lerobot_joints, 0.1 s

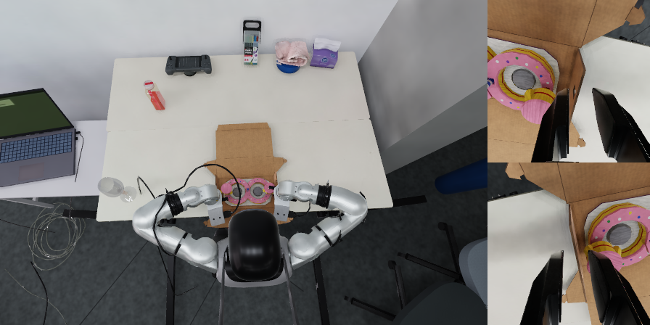R joints -90 -76 78 -41 -1 -6 79, 189 -113 109, 3 -1 -100, 21 98 0, 19. L joints -91 80 -82 -40 2 -11 -76, 183 123 103, 1 1 -100, -21 98 0, 20. Camera 34 27 1016, 31 -1 -95, -4 -100 0
{"right_j1.pos": -90.1, "right_j2.pos": -76.2, "right_j3.pos": 77.6, "right_j4.pos": -40.7, "right_j5.pos": -0.5, "right_j6.pos": -5.5, "right_j7.pos": 79.5, "right_grip.pos": 23, "left_j1.pos": -90.6, "left_j2.pos": 79.7, "left_j3.pos": -81.9, "left_j4.pos": -39.7, "left_j5.pos": 1.6, "left_j6.pos": -10.8, "left_j7.pos": -76.3, "left_grip.pos": 24}

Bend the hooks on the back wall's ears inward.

{"right_j1.pos": -90.6, "right_j2.pos": -74.1, "right_j3.pos": 77.7, "right_j4.pos": -49.5, "right_j5.pos": 7.6, "right_j6.pos": 35.4, "right_j7.pos": 77.7, "right_grip.pos": 27, "left_j1.pos": -91.0, "left_j2.pos": 78.5, "left_j3.pos": -80.2, "left_j4.pos": -50.0, "left_j5.pos": -6.7, "left_j6.pos": 31.5, "left_j7.pos": -75.7, "left_grip.pos": 27}
